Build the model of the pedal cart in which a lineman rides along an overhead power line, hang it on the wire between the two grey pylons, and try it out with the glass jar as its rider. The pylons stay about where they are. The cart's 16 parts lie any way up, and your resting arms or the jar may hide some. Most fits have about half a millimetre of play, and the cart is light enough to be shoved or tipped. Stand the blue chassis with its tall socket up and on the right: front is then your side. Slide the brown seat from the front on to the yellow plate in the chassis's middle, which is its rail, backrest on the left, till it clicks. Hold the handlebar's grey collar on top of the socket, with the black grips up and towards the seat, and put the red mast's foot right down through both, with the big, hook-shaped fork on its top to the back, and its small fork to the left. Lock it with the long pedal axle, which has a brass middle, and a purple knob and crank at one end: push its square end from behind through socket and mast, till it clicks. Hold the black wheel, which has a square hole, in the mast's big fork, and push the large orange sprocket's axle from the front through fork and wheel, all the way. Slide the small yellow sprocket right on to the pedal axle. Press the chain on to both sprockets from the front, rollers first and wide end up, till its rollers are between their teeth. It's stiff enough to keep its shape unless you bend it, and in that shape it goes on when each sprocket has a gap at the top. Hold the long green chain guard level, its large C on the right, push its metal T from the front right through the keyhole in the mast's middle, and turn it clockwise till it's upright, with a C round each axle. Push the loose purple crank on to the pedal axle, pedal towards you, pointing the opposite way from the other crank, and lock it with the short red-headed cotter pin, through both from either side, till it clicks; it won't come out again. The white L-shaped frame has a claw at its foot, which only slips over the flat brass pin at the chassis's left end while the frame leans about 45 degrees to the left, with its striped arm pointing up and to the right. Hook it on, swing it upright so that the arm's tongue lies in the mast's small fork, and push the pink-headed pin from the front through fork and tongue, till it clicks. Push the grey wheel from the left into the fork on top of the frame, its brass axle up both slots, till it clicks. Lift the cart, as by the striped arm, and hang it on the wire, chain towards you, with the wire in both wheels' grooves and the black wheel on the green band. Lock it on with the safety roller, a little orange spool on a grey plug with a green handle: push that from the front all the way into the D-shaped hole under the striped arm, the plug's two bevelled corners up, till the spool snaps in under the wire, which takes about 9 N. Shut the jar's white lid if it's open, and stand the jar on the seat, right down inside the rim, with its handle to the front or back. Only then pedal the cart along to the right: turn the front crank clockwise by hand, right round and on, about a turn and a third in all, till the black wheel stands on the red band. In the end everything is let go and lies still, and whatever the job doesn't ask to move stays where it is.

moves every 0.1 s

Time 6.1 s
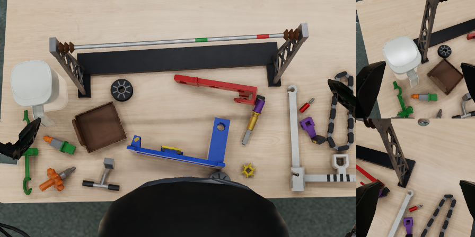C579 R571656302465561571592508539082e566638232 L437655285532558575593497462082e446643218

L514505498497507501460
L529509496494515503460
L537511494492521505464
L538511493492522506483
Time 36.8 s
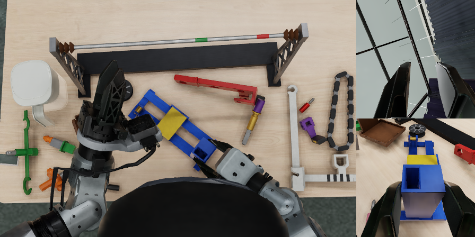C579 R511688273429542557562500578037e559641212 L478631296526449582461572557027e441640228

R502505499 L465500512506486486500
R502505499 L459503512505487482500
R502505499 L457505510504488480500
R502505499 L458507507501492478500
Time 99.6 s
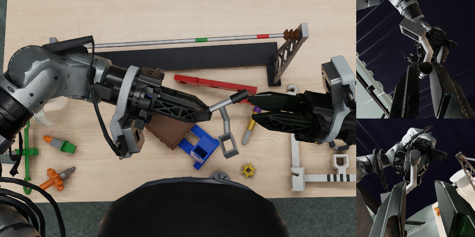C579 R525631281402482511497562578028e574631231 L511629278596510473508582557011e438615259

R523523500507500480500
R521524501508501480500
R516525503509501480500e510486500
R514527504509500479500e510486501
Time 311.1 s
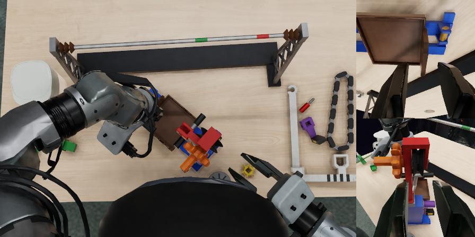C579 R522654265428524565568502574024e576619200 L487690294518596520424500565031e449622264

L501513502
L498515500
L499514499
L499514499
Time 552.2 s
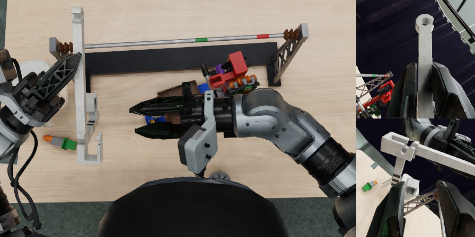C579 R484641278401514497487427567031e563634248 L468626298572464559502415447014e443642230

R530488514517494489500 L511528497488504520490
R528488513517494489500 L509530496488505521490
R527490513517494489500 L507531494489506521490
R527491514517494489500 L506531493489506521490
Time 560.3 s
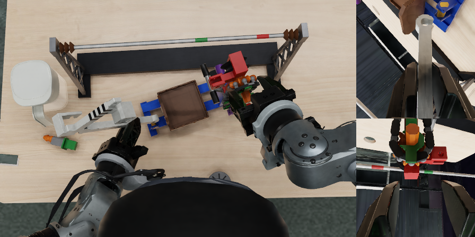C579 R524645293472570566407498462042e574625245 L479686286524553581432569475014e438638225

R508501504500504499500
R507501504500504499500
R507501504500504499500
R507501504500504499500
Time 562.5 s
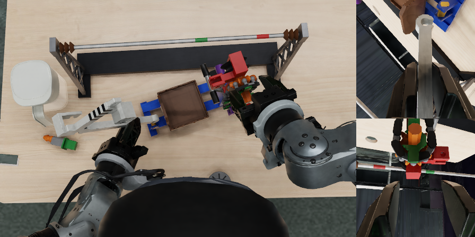C579 R524645293473570566407498463042e574625245 L479686286524553581432569475014e438638225

R506501504500503500500
R506501504500503500500
R506501504500504499500
R508501504500504499500
R507501504500504499500
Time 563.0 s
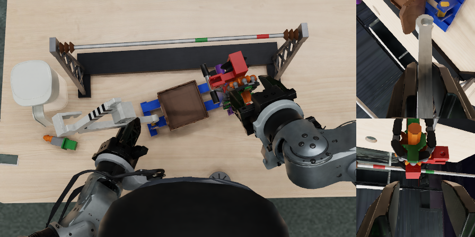C579 R524645293472570566407499463042e574625245 L479686286524553581432569475014e438638225

R506501504500504500500
R507501504500504500500
R506501504500504500500
R506501504500504500500
R506501504500504499500
R506501504500503500500
R506501504500503500500
R506501504500504500500
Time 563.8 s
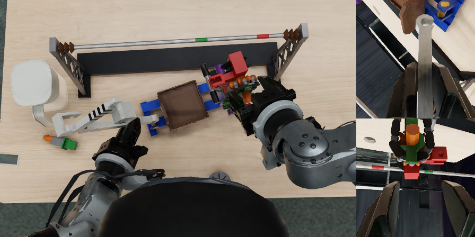C579 R524645293472570566407498462042e574625245 L479686286524553581432569475014e438638225

R507501505500504499500
R507501504500504499500
R507501504500504499500
R507501504500504499500
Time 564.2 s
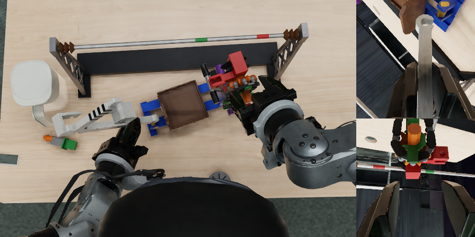C579 R524645293472570566407498463042e574625245 L479686286524553581432569475014e438638225

R506501504500504499500
R506501504500503500500
R506501504500503500500
R506500504500504500500
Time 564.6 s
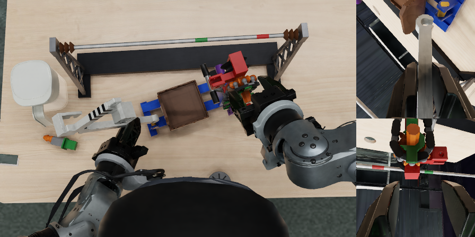C579 R524645293472570566407498463042e574625245 L479686286524553581432569475014e438638225

R507501504500504499500
R507501504500504499500
R506501504500503499500
R506501504500503500500
R506501504500503500500
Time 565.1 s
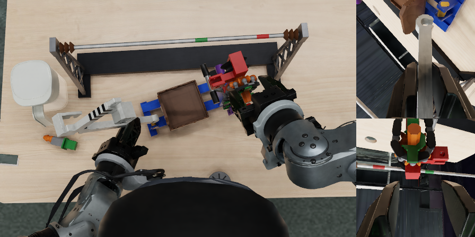C579 R524645293472570566407498463042e574625245 L479686286524553581432569475014e438638225

R507501504500504499500
R507501505500504499500
R507501504500504499500
R507501504500504499500
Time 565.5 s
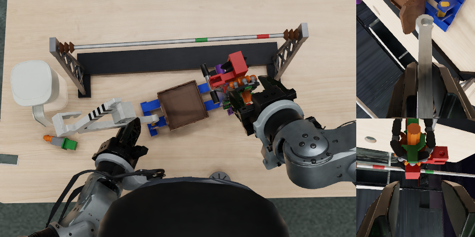C579 R524645293472570566407498463042e574625245 L479686286524553581432569475014e438638225

R506501504500504499500
R506501504500504499500
R506501504500503500500
R505501504500503500500
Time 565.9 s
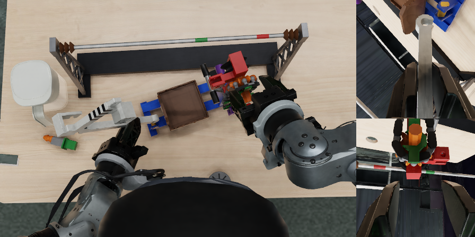C579 R524645293472570566407498463042e574625245 L479686286524553581432569475014e438638225

R506500504500503500500
R507501504500504499500
R507501504500504499500
R507501505500504499500
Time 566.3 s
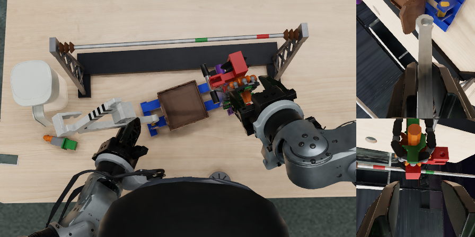C579 R524645293472570566407498463042e574625245 L479686286524553581432569475014e438638225

R506501504500504500500
R506501504500504500500
R506501504500504500500
R506501504500503500500
R506501504500503500500
R506500504500503499500
R506501504500504499500
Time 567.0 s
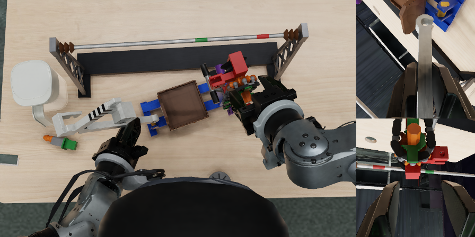C579 R524645293472570566407498463042e574625245 L479686286524553581432569475014e438638225

R506501504500503499500
R505501503
R505501503
R505501503
R505501503500503499500
R506501503500503499500
R505501503
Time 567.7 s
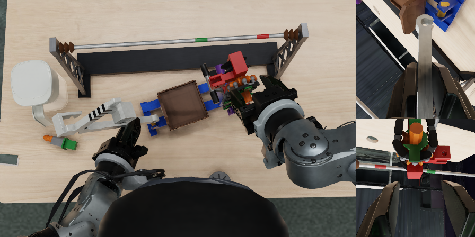C579 R525645293473570566407499464042e574626245 L479686286524553581432569475014e438638225

R504501503
R505501503
R505501503
R504501503
R505501503
R505501503
R504501503
R505501503
R505501503
R504501503
R505501503
R505501503
R504501503
R505501503
R505501503
R504501503
R505501503
R505501503
R504501503
R505501503
R505501503
R504501503
R505501503
R505501503
R504501503
R505501503
R505501503
R504501503
R505501503
R505501503
R504501503
R505501503
R505501503
R504501503
R505501503
R505501503
R504501503
R505501503
R505501503
R504501503
R505501503
R505501503
R504501503
R505501503
R505501503
R504501503
R505501503
R505501503
R504501503
R505501503
R505501503
R504501503
R505501503
R505501503
R504501503
R505501503
R505501503
R504501503
R505501503
R505501503
R504501503
R505501503
R505501503
R504501503
R505501503
R505501503
R504501503
R505501503
R505501503
R504501503
R505501503
R505501503
R504501503
R505501503
R505501503
R502506507 L502502501
R501511511 L504505501501500500490
R501514514501503499500 L505506501
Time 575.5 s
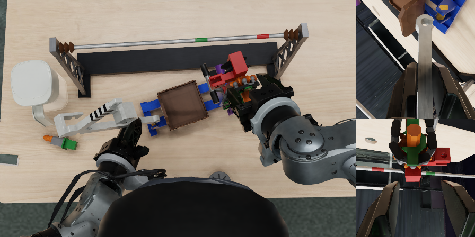C579 R524646294473570566407497464042e573627245 L480687286524553581432569475014e439638224

R503512514501503499500 L505504502
R504510512501503499500 L504503502501501500490
R505509509500503498500 L503502502
R504508508500503499500 L502503501
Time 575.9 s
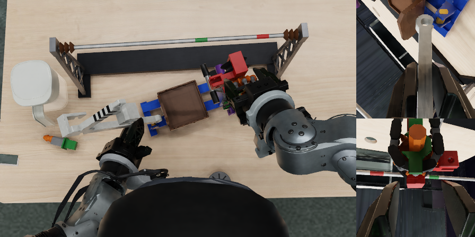C579 R523650298473569567406498465042e571629245 L481688286524552582432569476014e440640225

R503508508 L503505501
R503506508 L503506501
R503505507 L502506500
R503504507 L501506500
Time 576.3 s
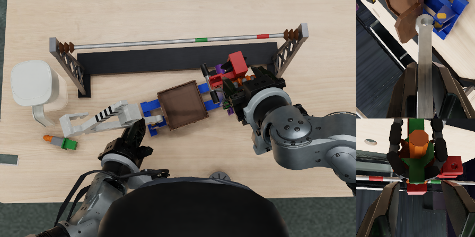C579 R523652299474570567406498465042e570629246 L481690287525552582432570477014e441640225

R503502506 L501504500
R504501505 L501504500
R503500504500502499460 L501502501
R503500504500502499460 L501501501
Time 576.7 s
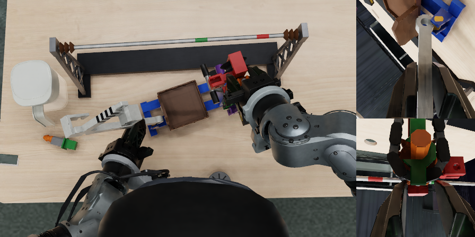C579 R523652300474570567406499465024e570629246 L481690286525552582432569477014e442641225

R503501503500502499473
R503501502500501500481
R503501502500501500481
R503501502500501500481
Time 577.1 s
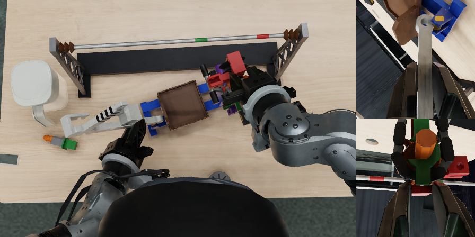C579 R523652300475570567406499466020e570629246 L481690287525552582432570477014e442641225

R502501502
R502501502
R502501502
R503501502
R503501502
R502501501
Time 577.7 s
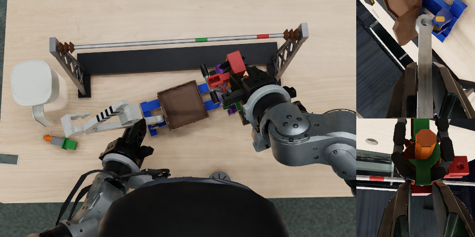C579 R523652300475570567406499466020e570629246 L481690287525552582432570476014e442641225

R502501501
R502501501
R502501501 L500501500
R502501501 L499502500501500499490
R502501501 L499502499
R502501501 L498502499
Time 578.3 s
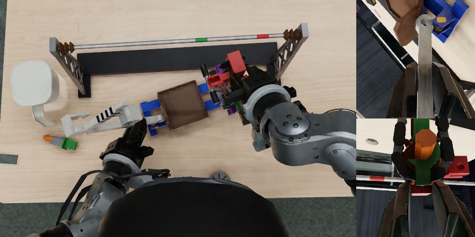C579 R523652300475570567406499466020e570629246 L482691287526550582433570478014e442641225

L498502499
L497502499
L497503499
L497503498
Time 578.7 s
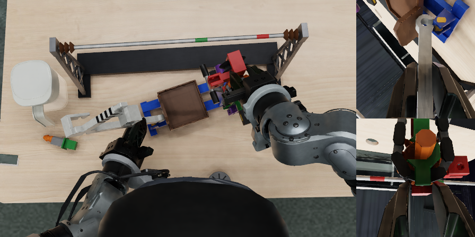C579 R523652300475569567406498466020e570629246 L482691287526550583433571479014e442641225

L497503498
L497504498
L496504498
L496504498
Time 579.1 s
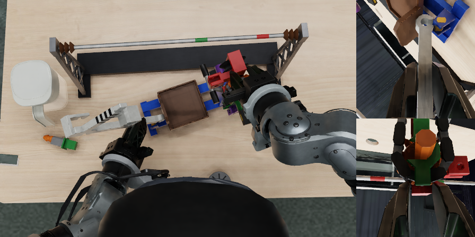C579 R523652300475569567406498466020e570629246 L482691287526549583433571479014e442641225

L496504498
L496504498
L496504498
L496504498
L496504498
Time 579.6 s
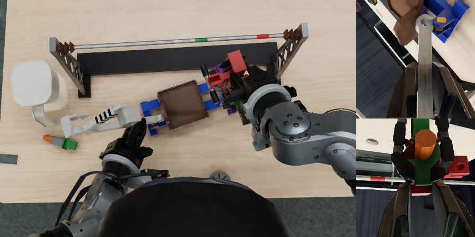C579 R523652300475569567406498466020e570629246 L482691287527549583433572479014e442641225

L497503498
L497503498
L497502499
L496503499
L495505499498499501490
L496505499
L496505499
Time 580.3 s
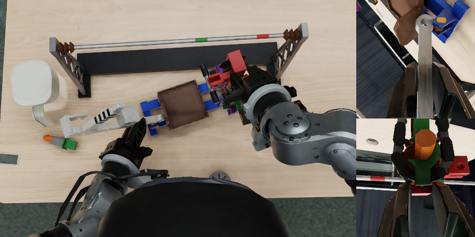C579 R523652300475569567406498466020e570629246 L481691287527549583434572479014e442641225

L497505498
L498505497
L498504497
L498504496
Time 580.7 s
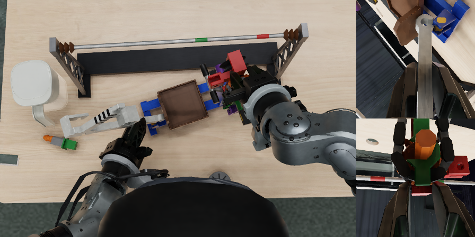C579 R523652300475569567406498466020e570629246 L481691287527548583434572479014e442641225

L497503496
L496503496
L496503497498499502490
L495503498
L495503499
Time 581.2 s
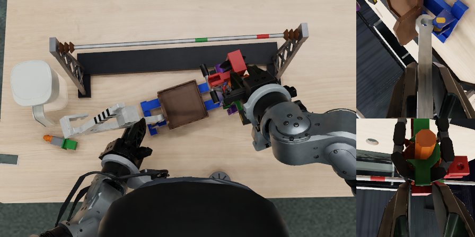C579 R523652300475569567406498466020e570629246 L481691287527549583434572479014e442641225

L495503499
L496504500
L496505500
L496505499
L498505499
L498504498
L498504497
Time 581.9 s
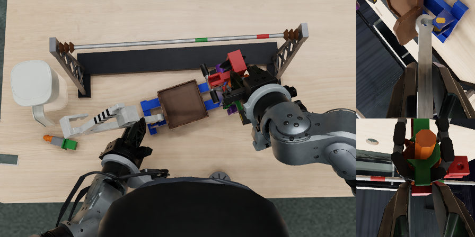C579 R523652300475569567406498466020e570629246 L481691287526548583434572479014e442641225

L498504497
L497504497
L497504497
L497504497
L495506497
L493508496
L494507497
L492509496497499502490
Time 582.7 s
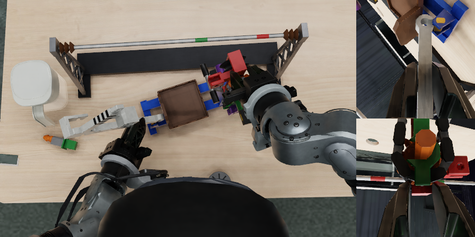C579 R523652300475569567406498466020e570629246 L481691287527547584434573480014e442641225

L491511496497499502490
L490510496497499502490
L491510496496498502490
L491510495496498503490
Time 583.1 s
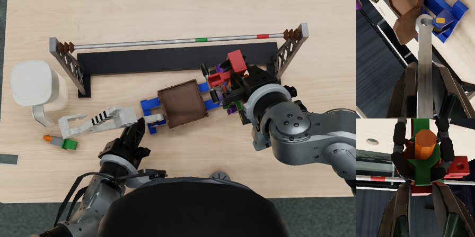C579 R523652300475569567406498466020e570629246 L481691287529546584435574482014e442641225

L491509495496498503490
L492509495496498503490
L492509495495498503490
L492510495495498503490
L492510495495498503490
L492509495496498503490
L492509495496498503490
L492509495496498503490
L492509495495498503490
L492510495495498503490
L494507496496499502490
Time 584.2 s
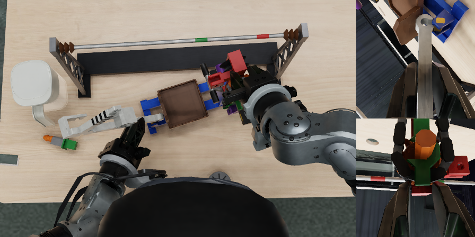C579 R523652300475569567406498466020e570629246 L481691287529546584435574482014e442641225

L495505497498499502490
L497503498499499501490
L499501499
L500500500500500500490
L500500501497500502490
L499501501495500504490
L499502501495500504490
L499502499497501503490
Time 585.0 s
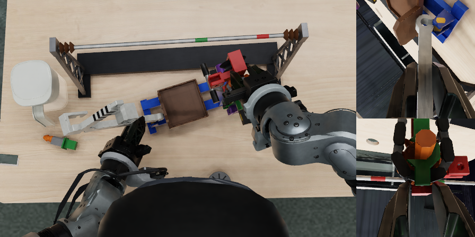C579 R523652300475569568406498467020e570629246 L481691288527549583434572479014e442641225

L498503499
L498503499
L498503499
L498503499
L498502499
L499502499
L498503498
L498503498
L498503499
L498503499
L498503498
L498502499
L498502499
L498503498
L498503499
L498503499
L498503498
L498502499
L498502499
L498503498
L498503498
L498503499
L498503498
L498503498
L498502499
L498503499
L498503498
L498503498
L498503499
L498503498
L499502499
L499501500499501502490
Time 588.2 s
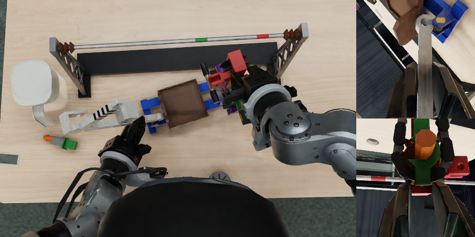C579 R524652300475569568406498467020e570629246 L481691288528550582434572479014e441641226

L499502500
L498502500
L498503499
L498503499
L497503499
L498503499
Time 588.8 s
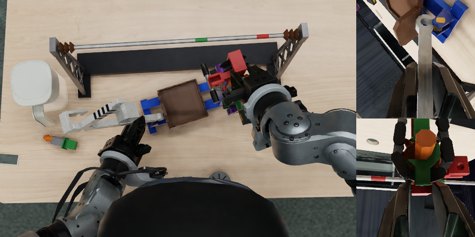C579 R524652300475569568406498467020e570629246 L481691288528550582433572479014e441640226

L498503499
L497503499
L497503499
L497503499
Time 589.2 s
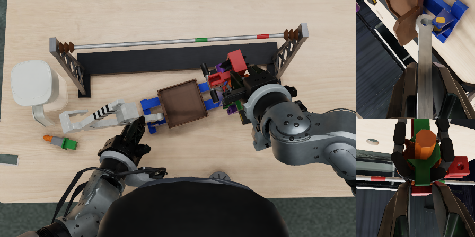C579 R524652300475569568406498467020e570629246 L481691288529549582433572480014e441640226

L497504499
L497504499
L497503499
L497503499
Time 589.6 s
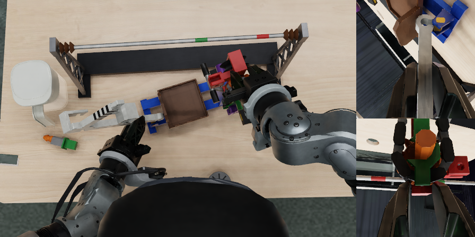C579 R524652300475569568406498467020e570629246 L481691288529549582433572481014e441640226

L497503499
L497504499
L497504499
L497504499
L497504499
L496504500
L496504500
L497504500
L497504499498499502490
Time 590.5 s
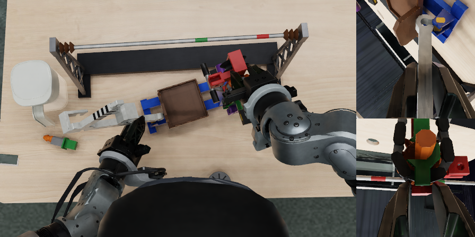C579 R524652300475569568406498467020e570629246 L481691288529549582434572481014e441640226

L497504499498499502490
L497504498498499502490
L497504498498499502490
L497504498
L496503497
L496503498
L495503498498500502490
L494503499498500503490
L494504500498500503490
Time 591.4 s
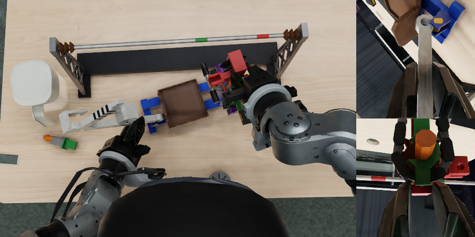C579 R524652300475569568406498467020e570629246 L481691288529550582433571480014e441640226

L495503501
L495504501
L496504501
L497504500
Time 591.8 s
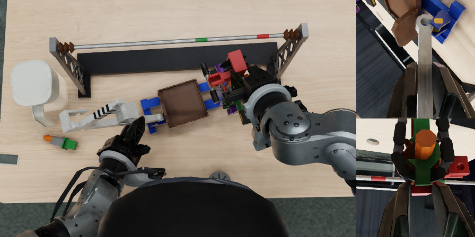C579 R524652300475569568406498467020e570629246 L481691288530550581433571481014e441640226

L497503500
L497503499
L497503499
L496502499
L496502499
